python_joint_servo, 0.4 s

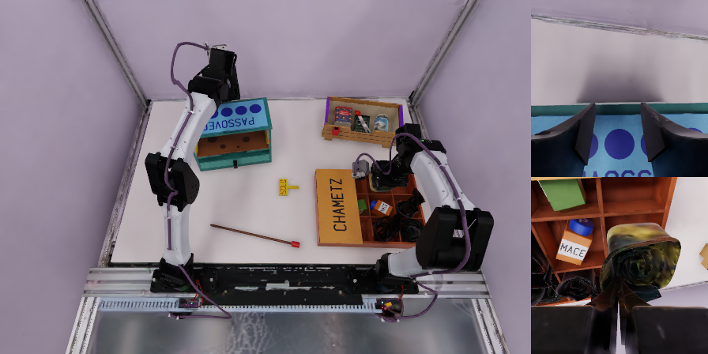R joints -6 84 65 -62 -9 -94, 285 -341 122, 18 14 -97, 98 -3 18, 2. L joints -17 123 129 -46 -20 -16, 551 190 252, 78 12 -61, 15 -99 1, 53. Camera -159 29 954, 49 3 -87, 1 -100 -2
right.servo_j([-0.108, 1.462, 1.135, -1.077, -0.155, -1.634])
right.gripper.move(0.002)
left.servo_j([-0.295, 2.141, 2.245, -0.804, -0.343, -0.282])
left.gripper.move(0.053)

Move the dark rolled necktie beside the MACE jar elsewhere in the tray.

right.servo_j([-0.098, 1.472, 1.111, -1.046, -0.143, -1.636])
right.gripper.move(0.000)
left.gripper.move(0.054)
